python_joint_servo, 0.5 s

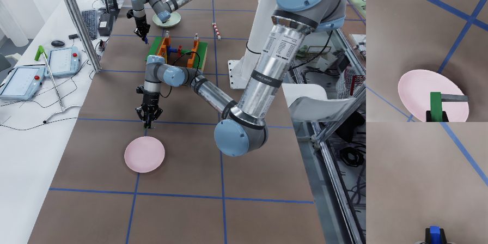R joints 55 -41 55 -75 124 -276, 712 -279 68, 0 0 -100, -65 -76 0, 15. L joints -49 -113 -98 -75 -93 16, 577 501 130, 16 55 -82, -84 -36 -40, 17. Camera 377 1112 1026, 3 -58 -82, -100 -4 0
right.servo_j([0.959, -0.712, 0.967, -1.307, 2.171, -4.809])
right.gripper.move(0.015)
left.servo_j([-0.860, -1.970, -1.710, -1.302, -1.632, 0.282])
left.gripper.move(0.017)

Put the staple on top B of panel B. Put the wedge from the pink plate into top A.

right.gripper.move(0.000)
left.servo_j([-0.820, -1.975, -1.771, -1.307, -1.610, 0.149])
left.gripper.move(0.000)
